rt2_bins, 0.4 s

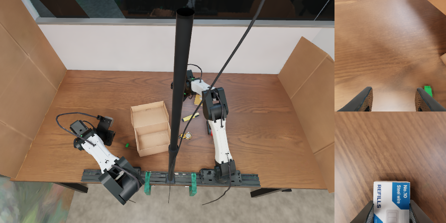R 514 -40 15, 24 43 -87, 85 -52 -2, 29. L 186 317 129, 62 -17 -77, -26 -96 1, 39. Camera -198 18 945, 54 1 -84, 2 -100 1

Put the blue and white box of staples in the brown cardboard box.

0 125 128 172 129 130 133 216 128 128 128 128 128 128 147
